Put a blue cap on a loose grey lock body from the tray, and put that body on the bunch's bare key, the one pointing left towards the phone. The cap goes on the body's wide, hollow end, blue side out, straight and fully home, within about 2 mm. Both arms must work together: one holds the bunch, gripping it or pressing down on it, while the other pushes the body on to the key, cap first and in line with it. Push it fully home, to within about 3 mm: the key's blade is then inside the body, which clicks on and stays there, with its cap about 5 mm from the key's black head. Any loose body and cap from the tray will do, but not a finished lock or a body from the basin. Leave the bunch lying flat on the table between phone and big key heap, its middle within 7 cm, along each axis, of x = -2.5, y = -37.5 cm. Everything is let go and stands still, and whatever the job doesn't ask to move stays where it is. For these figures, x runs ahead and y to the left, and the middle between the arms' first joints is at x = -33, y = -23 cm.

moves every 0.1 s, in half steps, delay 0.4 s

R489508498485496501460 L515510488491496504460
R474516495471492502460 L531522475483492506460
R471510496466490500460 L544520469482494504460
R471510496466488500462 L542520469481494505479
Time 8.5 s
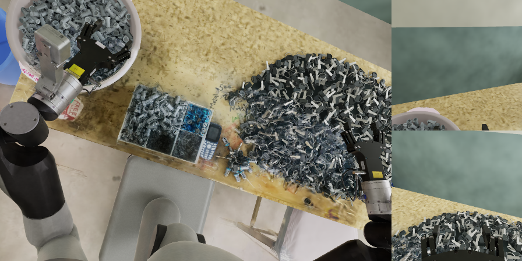C579 R636643261502527596600497498070e599669142 L482647309553529580584496446069e448669190

R471508496468488501474 L542520469481492507490
R474514495467490502491 L542522469485494506500
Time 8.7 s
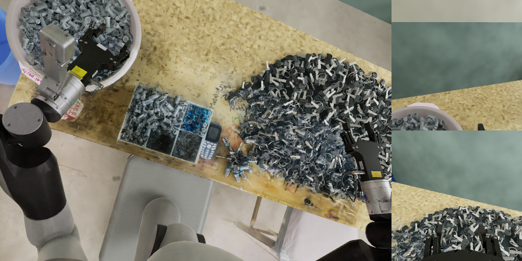C579 R634646260500534594600499500048e603668142 L483649307550534580585495448048e448669190

R488524490470494499500e627368452 L528514479486498503500e378454516
R482532486460494500500e625346474 L520518480480496510500e375446543
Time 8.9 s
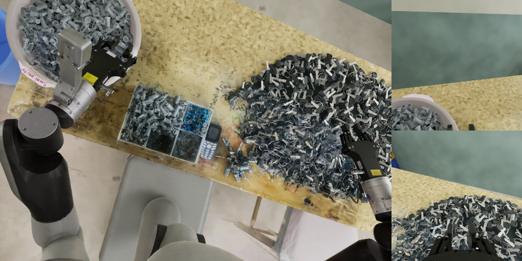C579 R631647260496546588600500504018e611665143 L487652304547541578587493451023e450669189

R479534484455492500500e613336500 L526524473477492513500e402450556
R472534483454488498500e593340520 L536534461473490512500e440464561
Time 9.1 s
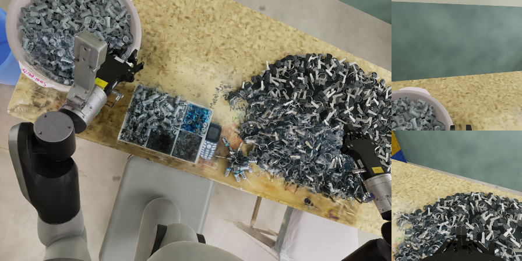C579 R628646260492551586600502508000e620659142 L491653302544545578589492454018e450669189

R472530483457484495500e571356535 L542538454469490514500e478480562
R470522482478478491500 L544538453471492513500e510496560
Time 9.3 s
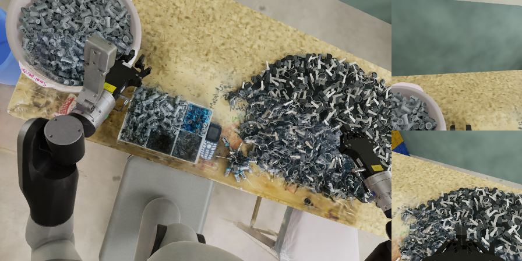C579 R626648260489558581599504510000e631648139 L494654300544548576589490455017e443667190

R458516480493474492500 L546534457473492514500e520500559
R456518480497480497500e508456493 L537522469482496509500e506492551
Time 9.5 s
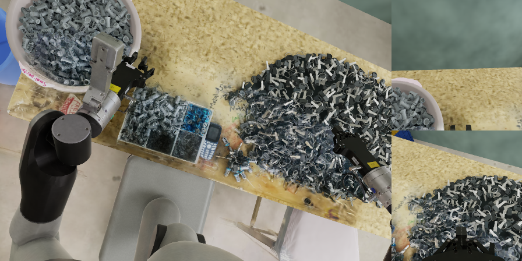C579 R621651258484569571599508514000e640634139 L496656298541553575590489458017e436664194

R454518479503478497500e510432481 L533518475484496508500
R449524472505472496500 L529520476484494508500
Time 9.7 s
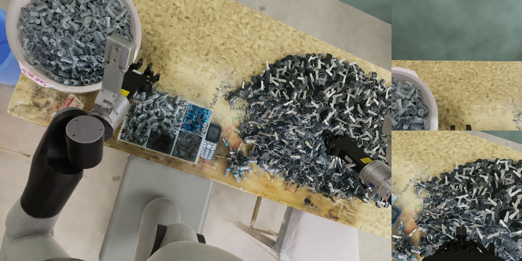C579 R618655256481578560598509520000e646622142 L499659295537560571592488462017e435662198

R457528471501478497500 L512514487491496510500
R458528473501478497500e502450493 L508514488492496512500e449382592
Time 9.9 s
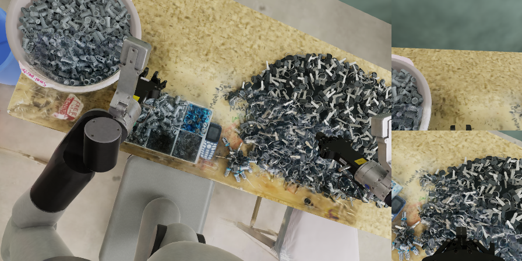C579 R613657254477579556596508528000e647617142 L503662291533567567593489466017e435661204

R447528469505472496500 L523518481486496509500e473368604
R459518477505478496500 L511508494493498511500
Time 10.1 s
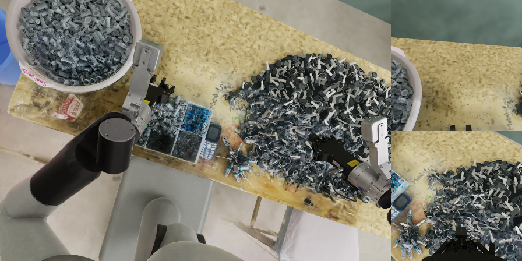C579 R608658253473578556593506537000e648611140 L508664288531572562594486469017e430655211

R459522475503478497500e500502500 L514506497493500511500
R443526473506472498500 L524516484487500511500
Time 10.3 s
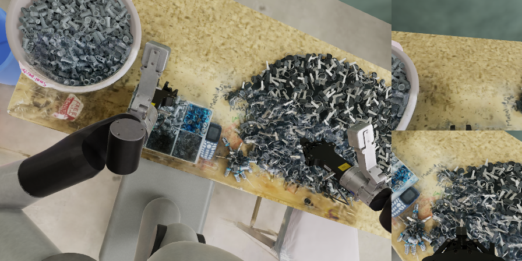C579 R602662249468578554589505546000e648604139 L511667284528577558595487471017e422640224

R453518477504478499500 L517508494493500509500
R451518478504478499500 L518504496495504508500
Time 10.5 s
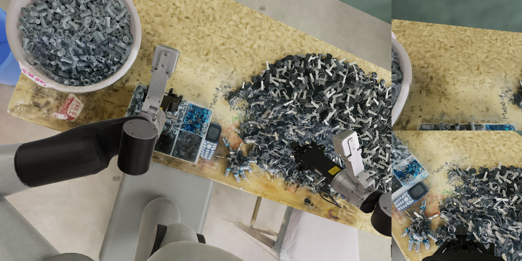C579 R599663247465577554585502552000e649601138 L512668283525579555595489472017e421632231

R441524473506472498500 L522514485490506512500
R448518477503478501500e496548500 L518510491493504511500e531454537
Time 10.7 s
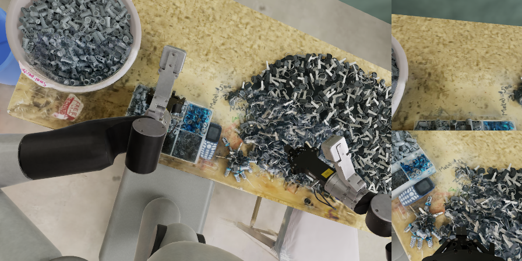C579 R593666244460576551578499562000e649602138 L515671280521584550596492473017e423624238

R451518478503480501500e493552498 L518506496495506510500
R448524475504476500500 L516510492493508511500
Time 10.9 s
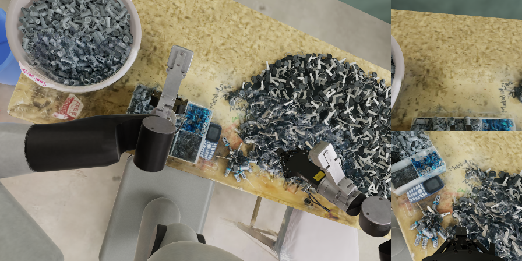C579 R590667243459576550575498566000e649603139 L516672280520585549596493473017e425619242

R448520475505478502500 L516510492493508509500
R467522487503486501500 L511508494495506508500
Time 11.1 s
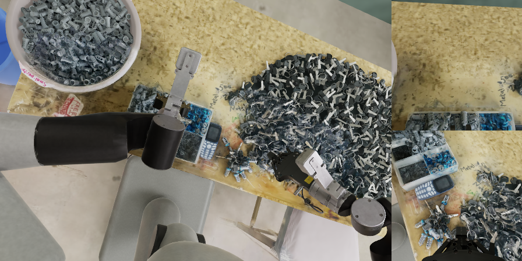C579 R584670240455576547568496573000e648607139 L518674278517588545596496471017e428615246

R479526491500492500500 L509506496496504506500
R488524496501496502500 L507504497498504505500
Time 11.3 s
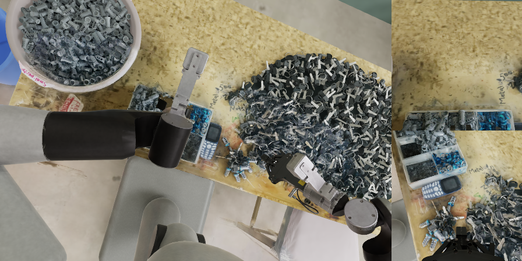C579 R580672238452576544562494578000e648612139 L519675277514590542595499469017e431612249

R492520497 L506504498e515474511
R494520496500498500500 L506504498499502503500e514472510
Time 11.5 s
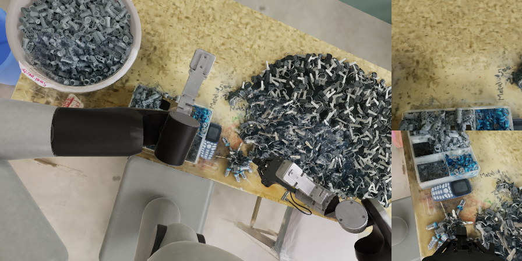C579 R576674236449575542557493582000e647615139 L521676276513591539594501467017e434610251

R495516498 L504502500500502504500
R495514498500498500500 L504502499497502503500
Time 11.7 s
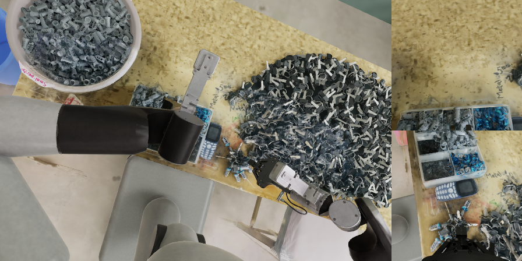C579 R574677235447575541554493584000e647618140 L522676275511592538594503465017e436609252

R495514498500496500500 L503502497
R493512498 L504502499499502503500e508484505
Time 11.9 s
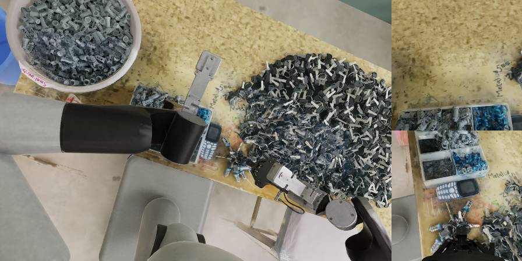C579 R573679235447575541554492584000e647619140 L522677275511592537593503465017e437607253

R496508501 L504502499e510488505
R498504501
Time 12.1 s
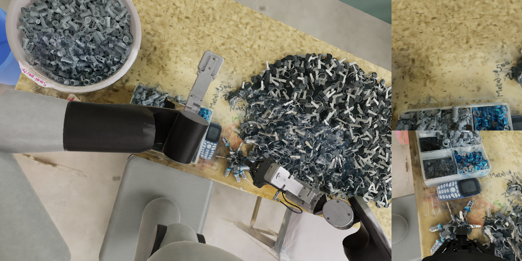C579 R573680235447575540553492584000e646620140 L523677275510593536593504464017e438605254

hold
hold
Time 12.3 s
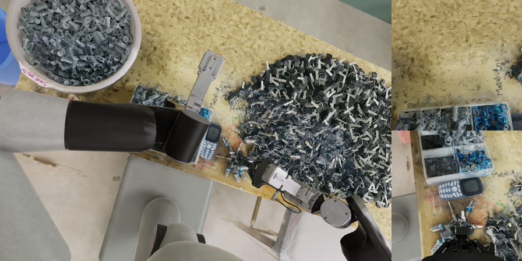C579 R572682234446575539552492585000e646621140 L523677274509593535593505463017e439605254

hold
L497516510499508509500
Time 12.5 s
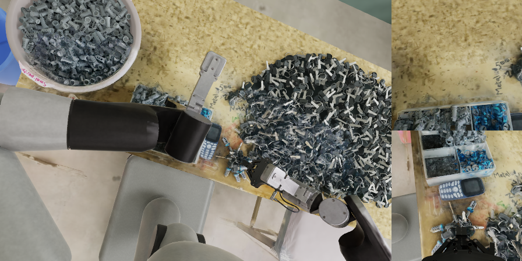C579 R572682234446575539552492585000e646622140 L523677274509593535593505463017e439604255

L494526517500514517500
L494526519502514516500
L496516512501508508500e518478508
L498514505498502505500e515476507
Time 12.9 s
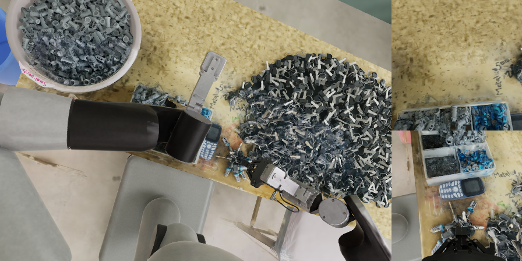C579 R572682234446575539552492585000e646622140 L523679275507594535592508460017e441604255

L497512510
L498514507497502503500
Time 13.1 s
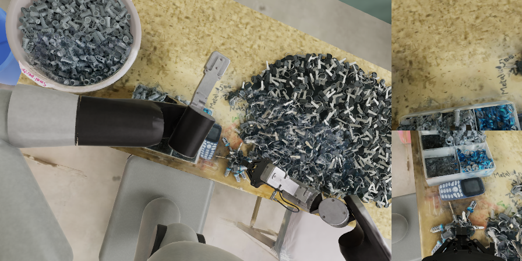C579 R572682234446575539552492585000e646622140 L522681277504594535589512457017e442604256

L497512503
L499512503
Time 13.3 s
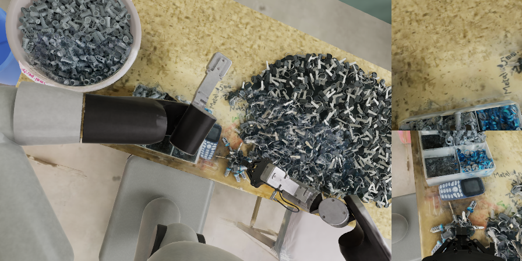C579 R572682234446575539552492585000e646622140 L522683278502594534588514455017e444602257

L501514502499500503500e510496503
L500512500e510494503
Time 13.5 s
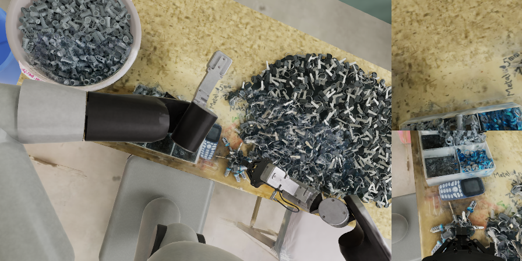C579 R572682234446575539552492585000e646622140 L522684278502594534588515455017e445601257

L501506502
L499506503
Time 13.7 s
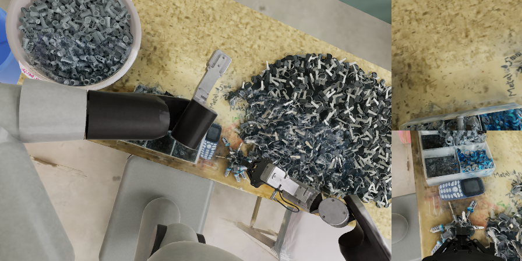C579 R572682234446575539552492585000e646622140 L522685279501594533588515454017e445601257

L499506503
hold
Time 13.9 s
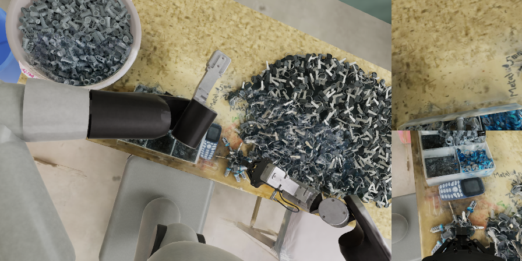C579 R572682234446575539552492585000e646622140 L522686279500595532588516454017e446601257

hold
hold
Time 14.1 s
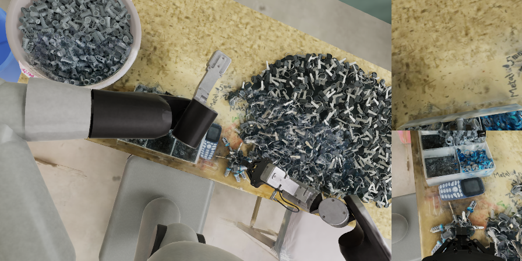C579 R572682234446575539552492585000e646622140 L522687279500595533587516454017e447601258

L499502498498500501483
L499502498498500501483
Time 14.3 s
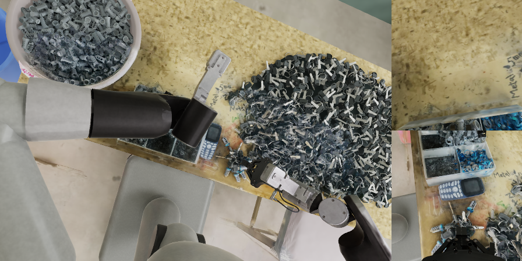C579 R572682234446575539552492585000e646622140 L522687279500594533588516454017e447601258

L500500500500500500489
L500500500500500500489
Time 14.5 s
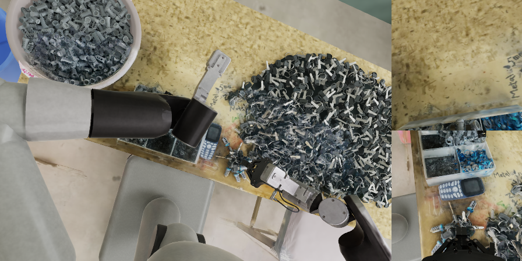C579 R572682234446575539552492585000e646622140 L522687280500594533588516454017e447601258

L500500500500500500489
hold
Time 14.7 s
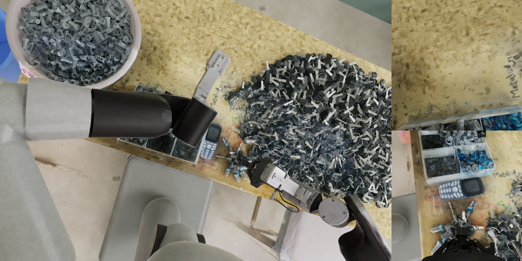C579 R572682234446575539552492585000e646622140 L522687279500595532588516454011e447601258

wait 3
L500480496502502499490
L503460492506506498490
L510442503512518498490
L511434513517530500490
L512454508511534502490
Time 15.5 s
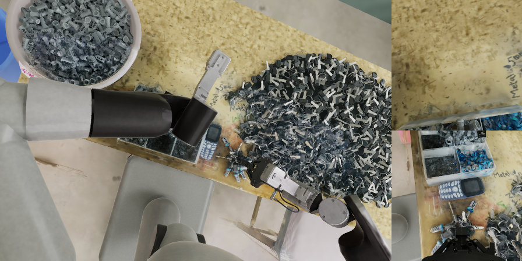C579 R572682234446575539552492585000e646622140 L522687279500595532587516454011e447601258

L510480498502536506490
L506492493498536507490e497468497
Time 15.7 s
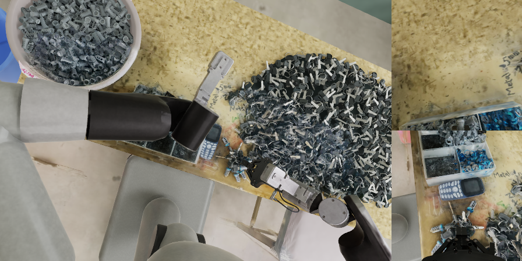C579 R572682234446575539552492585000e646622140 L522683279502594535586517451011e445599257

L506494493500534506490e499468496
L505492496503536507490
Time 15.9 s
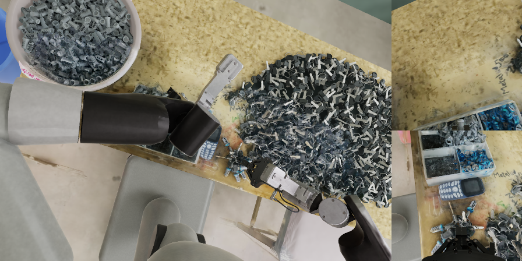C579 R572682234446575539552492585000e646622140 L524676280507592540577520439011e444596256

L506494493501536508490
L506496493498534507490
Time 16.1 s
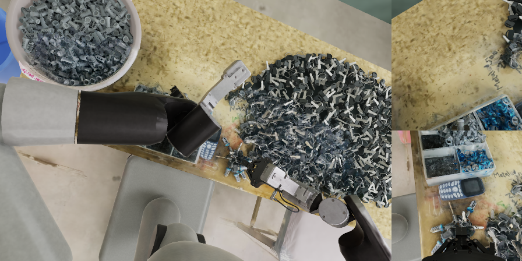C579 R572682234446575539552492585000e646622140 L525676279509592538570521431011e443595256

L508494493498536507490
L507494495500536506490
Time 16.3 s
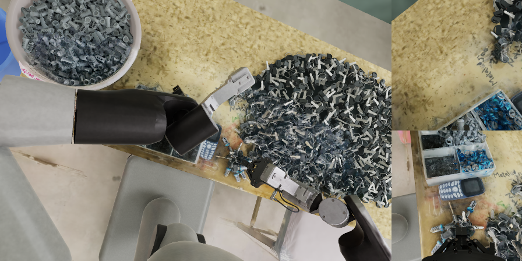C579 R572682234446575539552492585000e646622140 L526675278512592537559523423011e443592256

L506496493500534506490
L505498492498534507490e502478499
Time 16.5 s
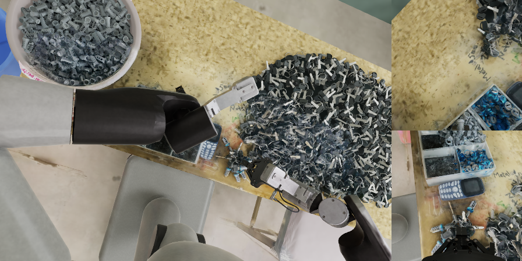C579 R572682234446575539552492585000e646622140 L527675277515593534544525414011e442592256

L508496493498534507490e507466497
L506492498501536508490
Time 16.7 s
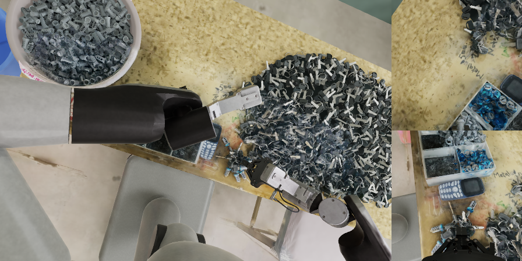C579 R572682234446575539552492585000e646622140 L528674276516593533534526409011e442592255

L507494495499536509490
L506496493499534509490e522442496
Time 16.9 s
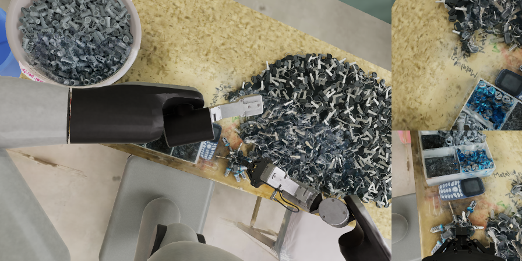C579 R572682234446575539552492585000e646622140 L528675275518594530521526406011e442592255

L509494495501536508490e528430494
L506492498504536511490
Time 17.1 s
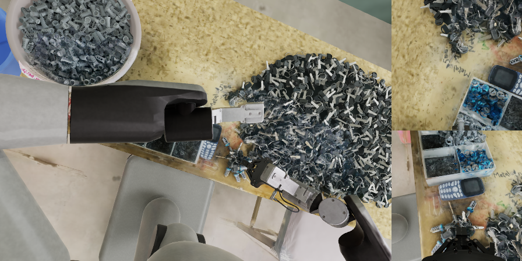C579 R572682234446575539552492585000e646622140 L529674275520594527507526404011e442589255

L509494495502534512490
L512498491504534516490
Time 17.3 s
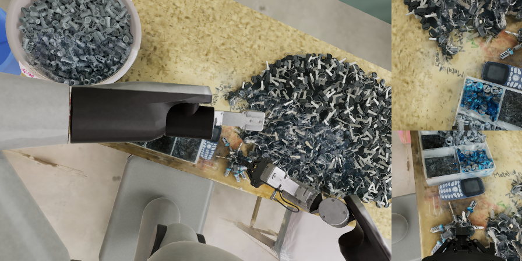C579 R572682234446575539552492585000e646622140 L530674273520595523493525403011e444585255

L512500493506532517490
L515502490507532519490
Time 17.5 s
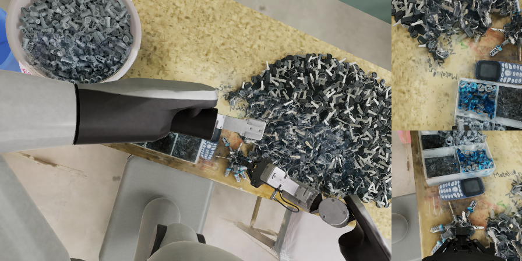C579 R572682234446575539552492585000e646622140 L531674272520596520479525405011e447579254

L513502489505532519490
L515502488505532519490
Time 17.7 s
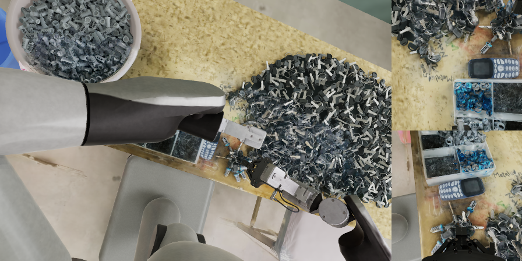C579 R572682234446575539552492585000e646622140 L532674271518597518466524409011e451574254

L514502491508532521490
L515502488508532521490
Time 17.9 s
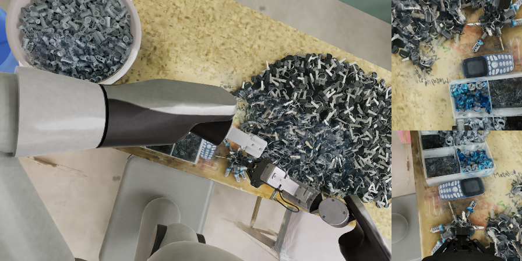C579 R572682234446575539552492585000e646622140 L533674270514597518454523414011e457571254

L515502488507532519490
L515502488505532519490e551496494
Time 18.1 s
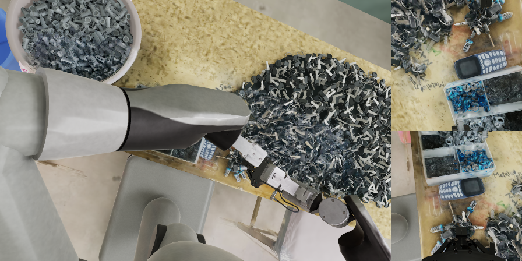C579 R572682234446575539552492585000e646622140 L535675269509598518442520421011e463568254

L515502488506530521490e547502495
L517504483505530519490
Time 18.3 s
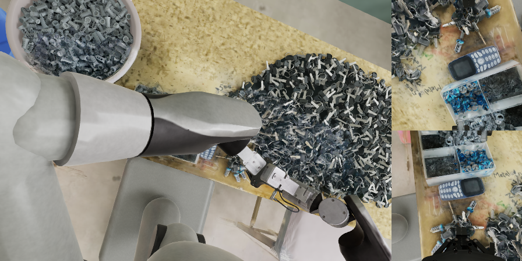C579 R572682234446575539552492585000e646622140 L536675267503598520429516431011e471564252

L517504483505532519490
L515504488505532519490
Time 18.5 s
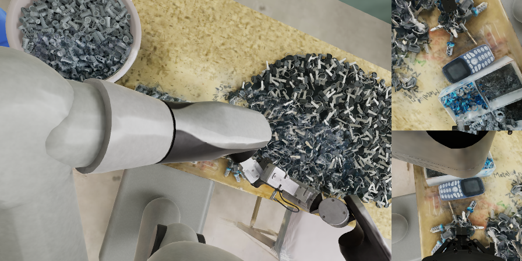C579 R572682234446575539552492585000e646622140 L537675266499598522423514438011e476563251

L515502488507532519490e537512497
L515502488507532519490e532520501
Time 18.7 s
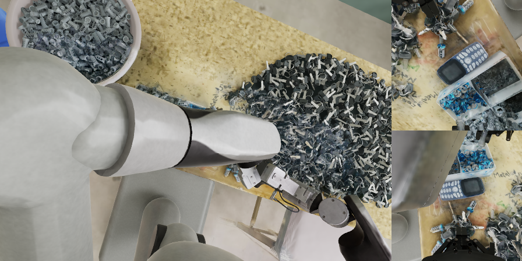C579 R572682234446575539552492585000e646622140 L539676264493597525414507450011e482563250

L518508480503532518490
L517508483503532520490
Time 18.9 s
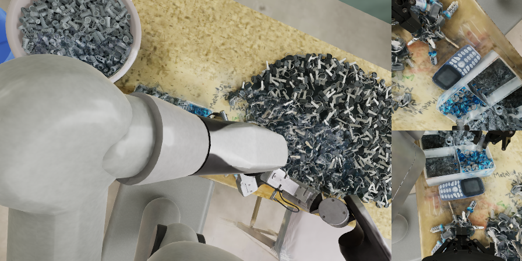C579 R572682234446575539552492585000e646622140 L540677263490596527408501461011e487563249

L514506486505532519490
L507512491504524509490e513520506
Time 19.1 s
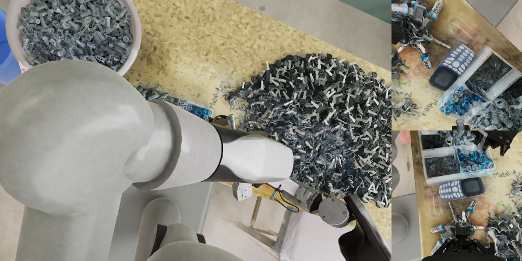C579 R572682234446575539552492585000e646622140 L541676263487594531405497469011e490563248

L499516496501514502490e491528521
L494520489496508500490
